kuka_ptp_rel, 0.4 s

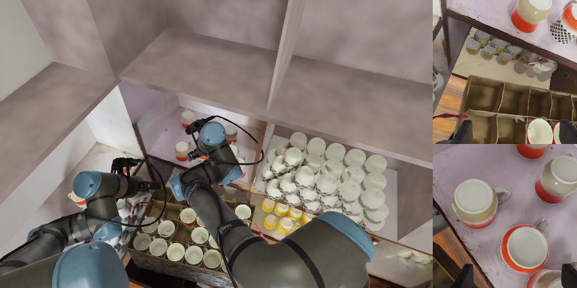R joints -42 -135 -69 -40 85 -4, 699 232 107, 38 27 -88, 74 -66 12, 88. L joints -50 -89 -140 -23 62 20, 489 370 100, 54 -20 -82, 16 -93 33, 87. Camera 80 -20 1002, 59 19 -78, 30 -95 0

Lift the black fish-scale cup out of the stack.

R: PTP_REL {A1 -2.08, A2 -2.73, A3 5.76, A4 -6.25, A5 4.12, A6 -0.79}
L: GRIP(87.5)
